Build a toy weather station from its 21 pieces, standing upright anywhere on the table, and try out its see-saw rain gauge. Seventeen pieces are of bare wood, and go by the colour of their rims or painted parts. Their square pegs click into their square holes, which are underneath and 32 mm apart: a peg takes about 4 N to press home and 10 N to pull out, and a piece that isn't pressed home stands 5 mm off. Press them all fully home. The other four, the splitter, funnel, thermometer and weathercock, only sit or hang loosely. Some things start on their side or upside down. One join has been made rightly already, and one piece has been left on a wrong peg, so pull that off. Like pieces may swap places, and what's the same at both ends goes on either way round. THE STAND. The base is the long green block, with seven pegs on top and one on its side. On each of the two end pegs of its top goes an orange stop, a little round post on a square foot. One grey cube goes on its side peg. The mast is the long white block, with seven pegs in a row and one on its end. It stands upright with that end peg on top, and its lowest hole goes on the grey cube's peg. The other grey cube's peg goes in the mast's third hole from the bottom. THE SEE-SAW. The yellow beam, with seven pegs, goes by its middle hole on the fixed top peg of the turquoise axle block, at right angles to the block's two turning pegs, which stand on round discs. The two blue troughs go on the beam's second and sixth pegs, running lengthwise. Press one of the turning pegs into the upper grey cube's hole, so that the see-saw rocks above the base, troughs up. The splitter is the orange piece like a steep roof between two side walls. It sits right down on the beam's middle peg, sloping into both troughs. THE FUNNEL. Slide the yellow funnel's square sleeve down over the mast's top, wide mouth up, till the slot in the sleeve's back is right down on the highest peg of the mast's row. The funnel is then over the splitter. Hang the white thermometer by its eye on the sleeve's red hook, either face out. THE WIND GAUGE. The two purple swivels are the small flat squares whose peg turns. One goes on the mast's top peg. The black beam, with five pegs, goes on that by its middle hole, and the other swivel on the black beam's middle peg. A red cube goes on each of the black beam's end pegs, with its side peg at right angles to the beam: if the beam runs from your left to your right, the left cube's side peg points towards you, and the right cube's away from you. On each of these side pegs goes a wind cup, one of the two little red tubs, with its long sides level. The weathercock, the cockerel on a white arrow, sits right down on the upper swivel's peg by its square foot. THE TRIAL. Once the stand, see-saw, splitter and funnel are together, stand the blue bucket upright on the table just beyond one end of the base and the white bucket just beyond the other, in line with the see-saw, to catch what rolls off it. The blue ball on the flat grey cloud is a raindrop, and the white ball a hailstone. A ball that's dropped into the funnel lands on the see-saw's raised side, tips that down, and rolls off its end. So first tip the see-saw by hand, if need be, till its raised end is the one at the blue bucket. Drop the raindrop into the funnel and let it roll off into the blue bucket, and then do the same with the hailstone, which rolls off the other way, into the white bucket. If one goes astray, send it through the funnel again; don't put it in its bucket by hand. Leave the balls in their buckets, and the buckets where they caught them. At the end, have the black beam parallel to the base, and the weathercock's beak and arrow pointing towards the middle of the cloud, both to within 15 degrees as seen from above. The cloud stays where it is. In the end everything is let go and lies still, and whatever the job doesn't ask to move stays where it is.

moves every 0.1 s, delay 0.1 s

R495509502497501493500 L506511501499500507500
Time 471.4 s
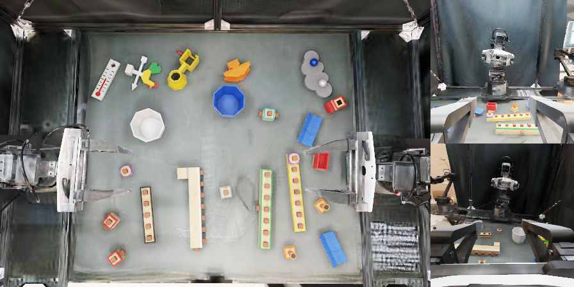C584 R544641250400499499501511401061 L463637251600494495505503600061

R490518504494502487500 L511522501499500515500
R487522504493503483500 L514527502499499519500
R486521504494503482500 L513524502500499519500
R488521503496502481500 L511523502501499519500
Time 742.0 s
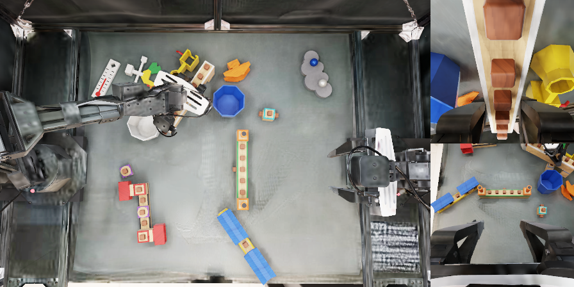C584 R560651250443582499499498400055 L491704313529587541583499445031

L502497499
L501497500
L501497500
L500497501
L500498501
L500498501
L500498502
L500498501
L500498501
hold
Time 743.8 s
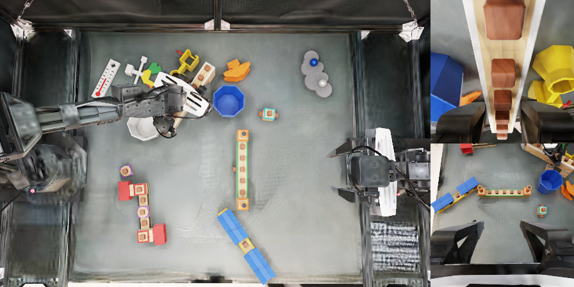C584 R560651250443582499499498400055 L491704312530586541583498444031

L497506501
L497506500
L496506500
L496506500
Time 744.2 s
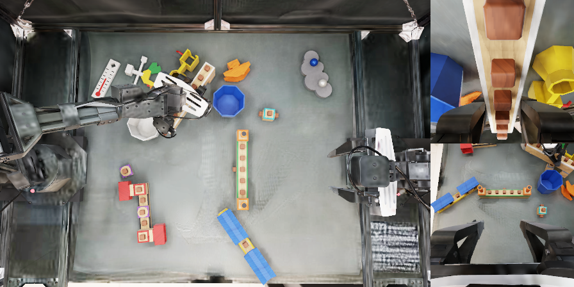C584 R560651250443582499499498400055 L491704312531586541583498444031

L497506500
L497505500
L497505500
L497505500
L497505500
L497505500
L497506500
L498504500
L497504501
L497504501
L497504501
L497504501
L497504501
L497504501
L496500500499501500490
L495495499500504499490
L499496500500499499490
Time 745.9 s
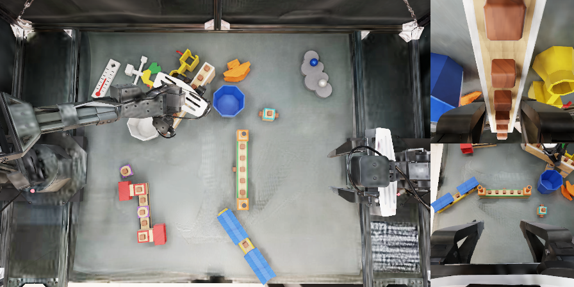C584 R560651250443582499499498400055 L490704312531586541582497443031

L504496504500492499490
L505496503500498500490
L506495501501507500490
L509496501501505499490
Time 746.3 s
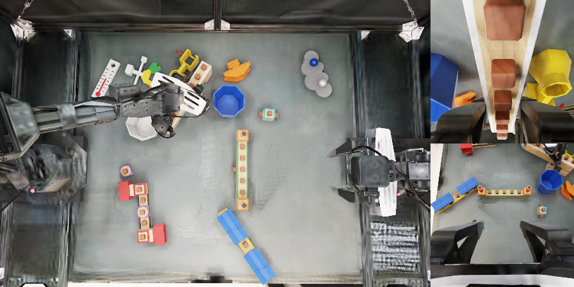C584 R560651250443582499499498400055 L489704313530586541584497445031

L510497502500500498490
L509496503501498499490
L506499501
L503501498500500500490
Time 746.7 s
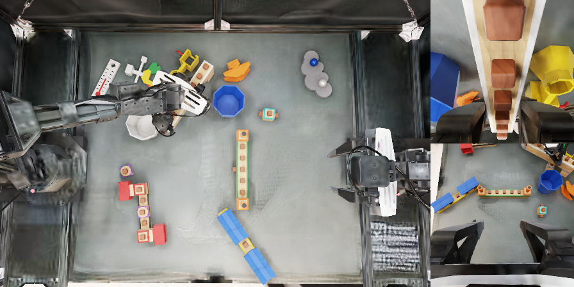C584 R560651250443582499499498400055 L490704313530586541583497445031

L502502498
L502502498
L503501498
L503501497
L503501497
L502501498
L502501498
L501501498
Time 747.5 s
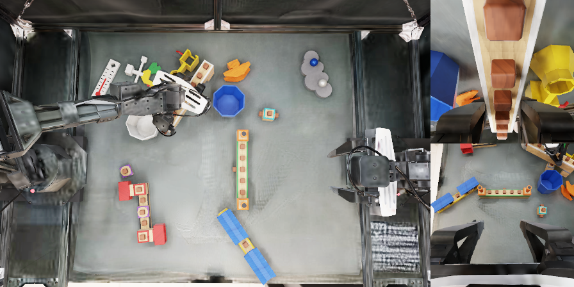C584 R560651250443582499499498400055 L490704313530586541584497445031

L501502498
L501502498
L501501498
L501501498
L501501498
L501501498
L501501498
hold
L501501498
hold
L501497497500498500490
L500493496500496499490
L500494495501501499490
L500495495501508500490
L500494496501505499490
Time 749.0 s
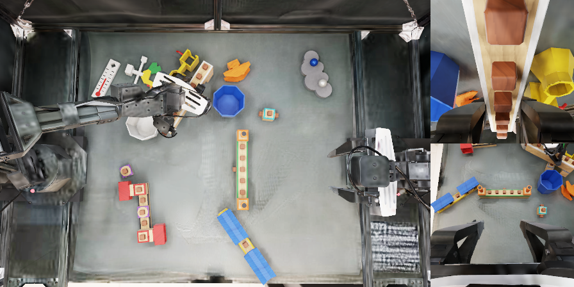C584 R560651250443582499499498400055 L490704313530586541584497445031

L497495497500498499490
L497497499
L498500498500499501490
L498501498
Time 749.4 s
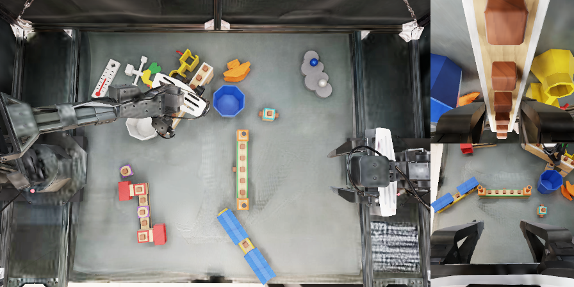C584 R560651250443582499499498400055 L490704312531586541583496445031

L498501498
L498501499
L498501498
L498501498
L498501499
L498501499
L498501499
L498501499
L498501499
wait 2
L504498499500498500490
L508495500501496499490
L508496500501496499490
L507495500501503499490
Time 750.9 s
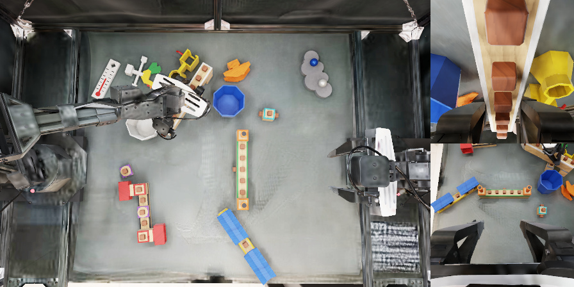C584 R560651250443582499499498400055 L490704312529586542585497448031

L505495499500509499490
L508496501500505498490
L509495504500499497490
L508496505500497498490
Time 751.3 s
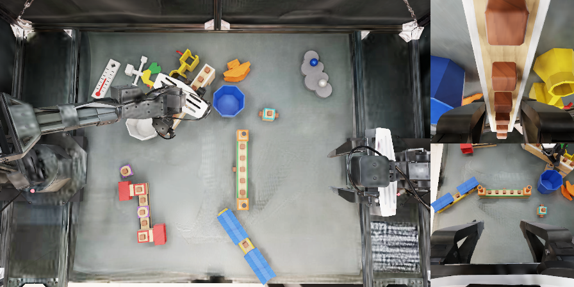C584 R560651250443582499499498400055 L491704311530586540582498443031

L505498504
L501500503500499499490
L499502501
hold
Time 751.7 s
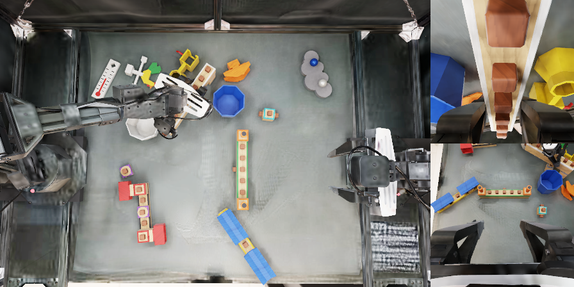C584 R560651250443582499499498400055 L491705311530586541583497444031

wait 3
L500498501
L500497501
L500496501
L500495501
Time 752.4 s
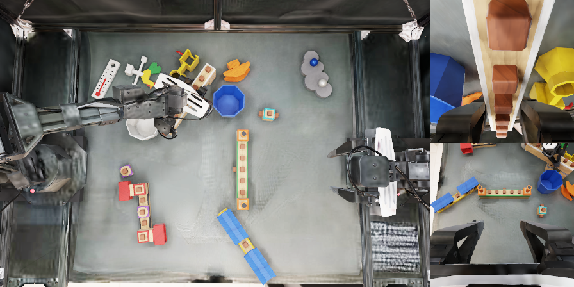C584 R560651250443582499499498400055 L491705311530586541583497444031

L500495501
L500494502
L505488504500500501490
L510482506
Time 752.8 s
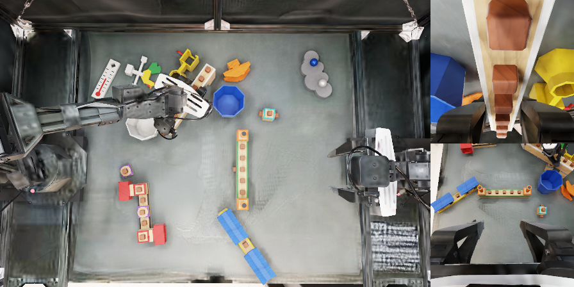C584 R560651250443582499499498400055 L491705311530587540583497444031

L511483506
L511484506502500497490
L506490505502500497490
L504493505502500497490
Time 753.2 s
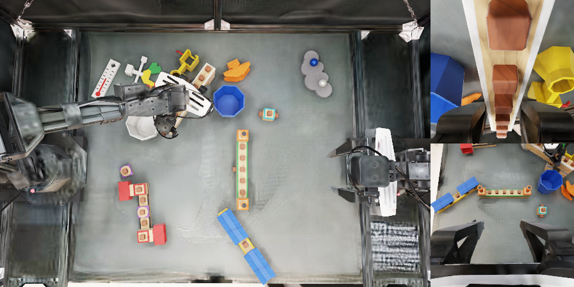C584 R560651250443582499499498400055 L491704311526588540583500445031

L502496505501500497490
L500498506501500497490
L500498506
L500496507501499497490
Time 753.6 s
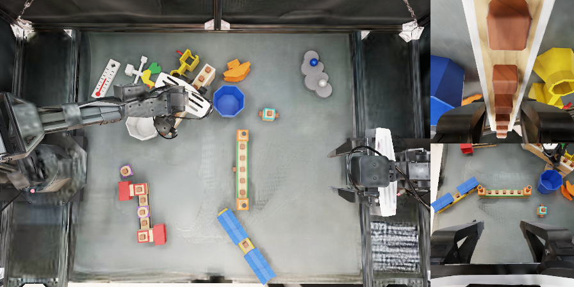C584 R560651250443582499499498400055 L491705311527588540583500444031

L500495507
L499495508
L500494508
L499494507
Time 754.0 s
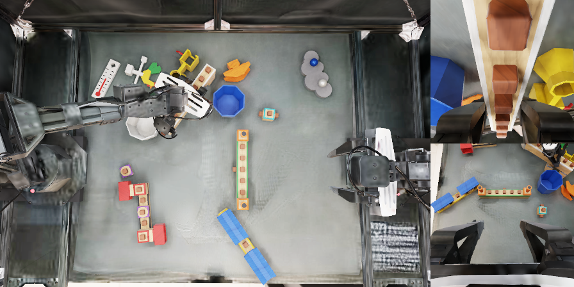C584 R560651250443582499499498400055 L491705311528587540583499444031

L499494507
L499494507
L500495507
L500495505
L500496503
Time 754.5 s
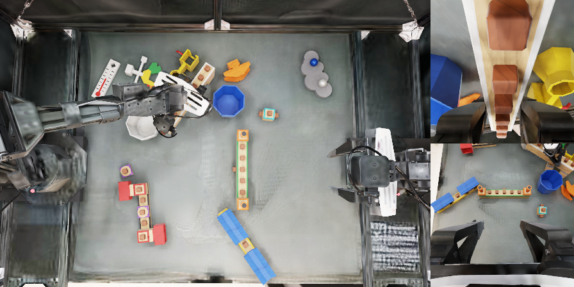C584 R560651250443582499499498400055 L491705312528587540583498445031

L501496501
L502496500
L502497500
L502497499
L502498499
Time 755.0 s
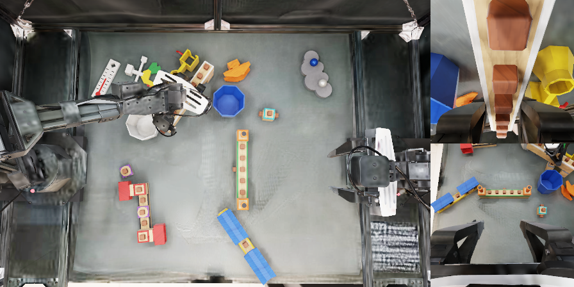C584 R560651250443582499499498400055 L490704313528587540584498445031

L502498499
L502498499
L502499499
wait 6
L500499500501496500490
L499499500501491500490
L499501499502488500490
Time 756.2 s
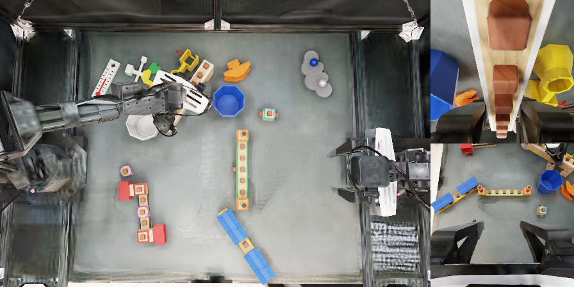C584 R560651250443582499499498400055 L490704314527587542586498448031

L499502499502488501490
L498504499502486501490
L496505500502484501490
L498505499501490502490
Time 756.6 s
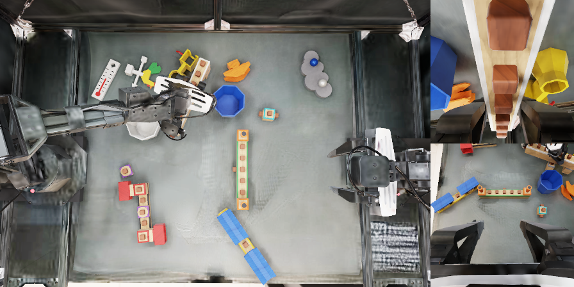C584 R560651250443582499499498400055 L490702314521585549593498464031

L499506499501496502490
L499505500
L499504500
L499505499
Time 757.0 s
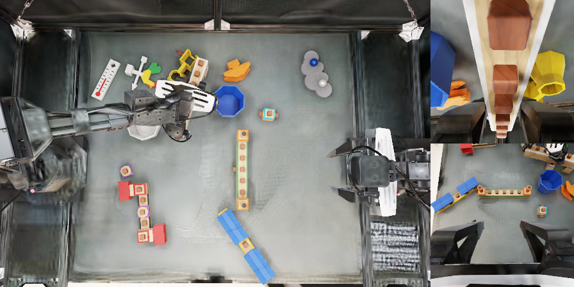C584 R560651250443582499499498400055 L489702314517584551595498470031

L499505499
L500504499
L500502499
hold
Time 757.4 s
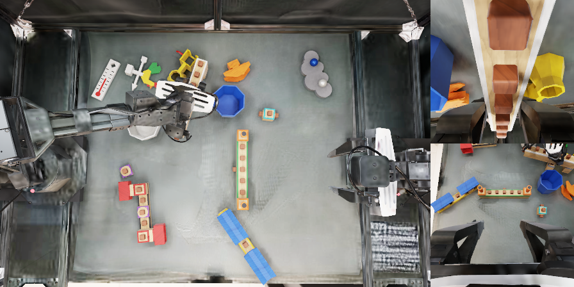C584 R560651250443582499499498400055 L489704314516585551595499470031

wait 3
L498501500
L496501500
L496503500
L496505500
L495505500
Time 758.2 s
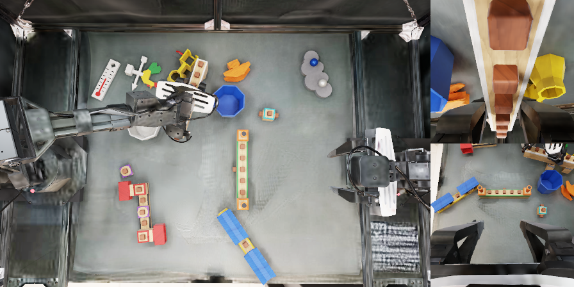C584 R560651250443582499499498400055 L489704314517584551595499470031

L494506499
L494506499
L494507498
L495506498
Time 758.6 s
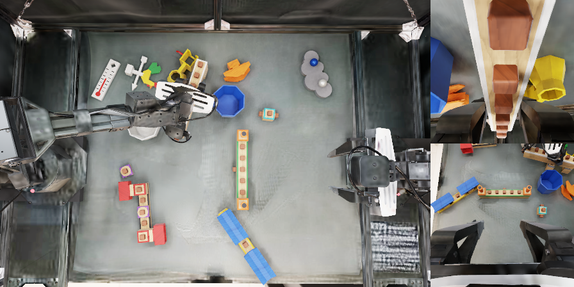C584 R560651250443582499499498400055 L489704314517584551595499470031

L495506498
L495506498
L495505498
L495505498
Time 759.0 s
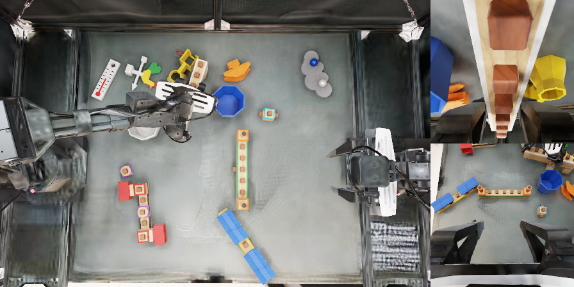C584 R560651250443582499499498400055 L489704314518584552595498470031

L495505498
L495505498
L496504499
L496505499
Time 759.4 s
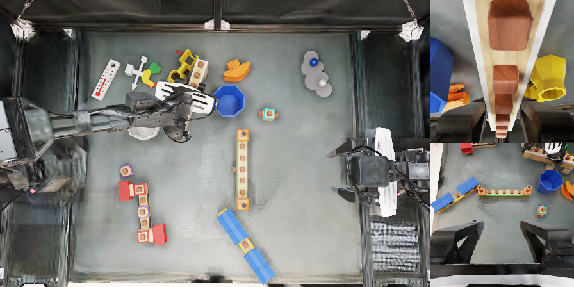C584 R560651250443582499499498400055 L489704314518584552595498470031

L496505499
L496505499
L496505499
L496505499
L496505499
L496505499
L498500500
L500496500500500500490
L506489498499502500490
L511483496498504501490
L510485497498503500490
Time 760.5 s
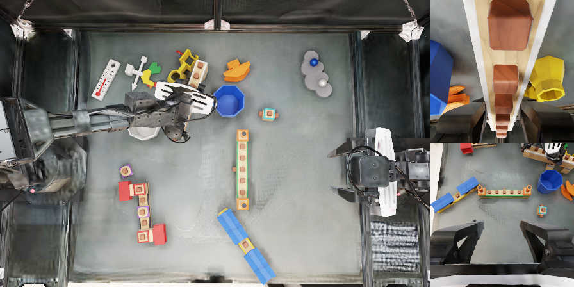C584 R560651250443582499499498400055 L489704313517585550595500468031

L510485500
L506489502501501497490
L503492504502501497490
L501494505502501497490
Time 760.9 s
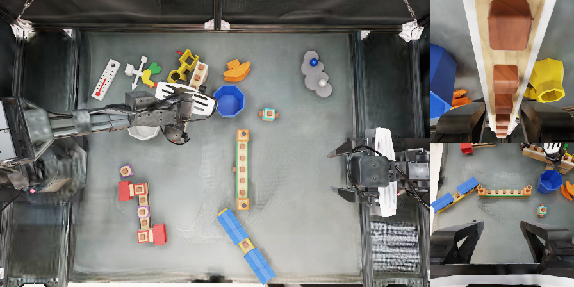C584 R560651250443582499499498400055 L489704312516587548595501468031

L499495505
L499495505
L500495505
L501494506
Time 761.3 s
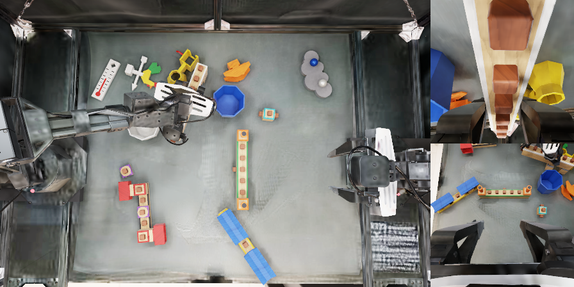C584 R560651250443582499499498400055 L488705311517586548594500466031

L501493506
L501492506
L501492506
L502492506
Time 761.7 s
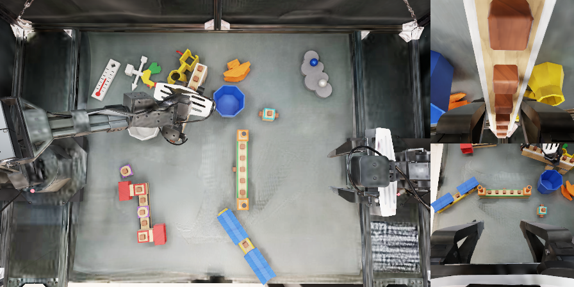C584 R560651250443582499499498400055 L488706312517586548594500466031

L502492506
L501493505
L502493503
L503494501
L502496501
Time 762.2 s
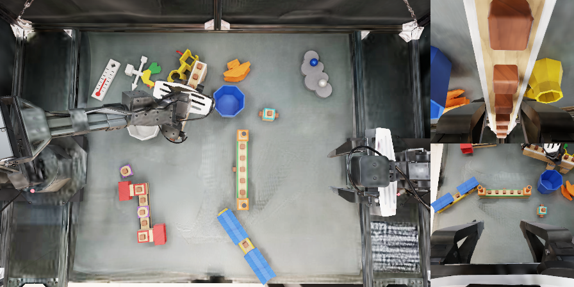C584 R560651250443582499499498400055 L488705313518586549594499466031

L502498501
L502498500
L502498500
L502498500
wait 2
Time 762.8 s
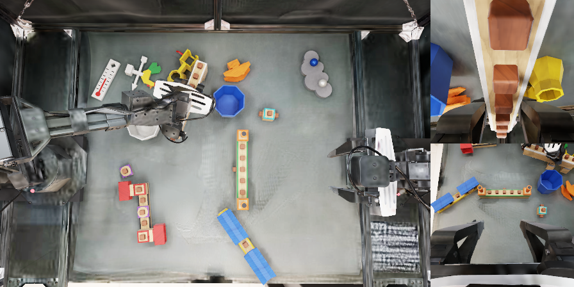C584 R560651250443582499499498400055 L488704313518585549594499466031

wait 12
L500501501
hold
L500500501500500499490
hold
hold
L499501502
hold
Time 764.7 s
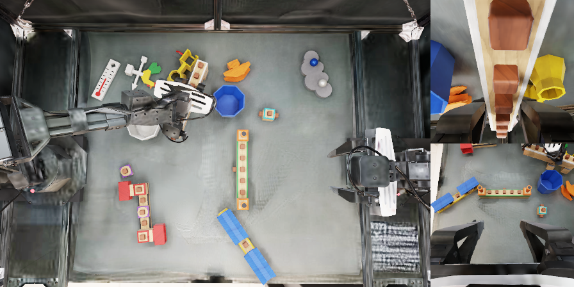C584 R560651250443582499499498400055 L489704313519585549594498466031

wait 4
L497501500
L495502499
L495503499
L496504499
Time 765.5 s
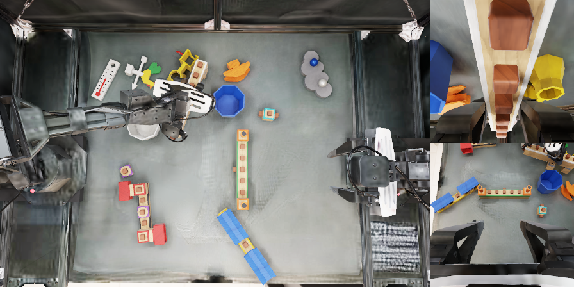C584 R560651250443582499499498400055 L488704313520585549594498466031

L497505499
L497505499
L496506498
L495507498
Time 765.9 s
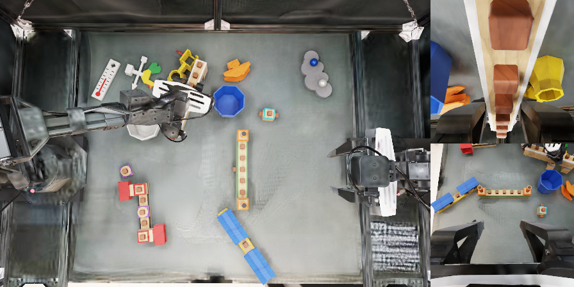C584 R560651250443582499499498400055 L488704314520585549594497466031

L496507498
L496506498
L496506498
L496507498
